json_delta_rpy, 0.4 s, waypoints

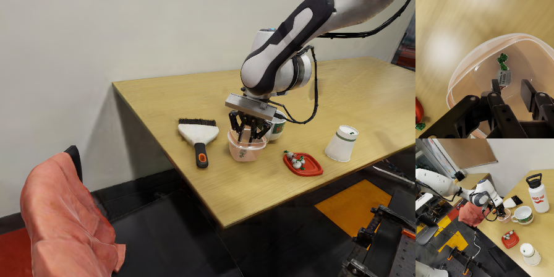R 612 -151 52, 0 0 -100, 96 26 0, 30. Camera 261 540 534, 49 -68 -54, -75 -64 12

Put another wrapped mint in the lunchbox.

{"arm": {"position": {"x": -44.5, "y": -24.8, "z": 70.0}, "rotation": {"roll": 0.1, "pitch": 0.0, "yaw": -14.5}, "grip": 0.46}}
